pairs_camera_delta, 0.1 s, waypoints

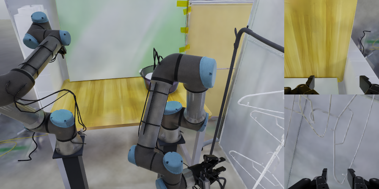R 365 317 899, 92 -19 33, 13 97 20, 42. L -555 -237 1277, -9 52 85, -98 8 -16, 88. Camera 871, 0 -86 -51

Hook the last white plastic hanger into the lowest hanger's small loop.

R: position x=-12 y=+2 z=-4 rotation rx=-0.3 ry=+0.1 rz=-0.1 grip=+1 | L: grip=+1
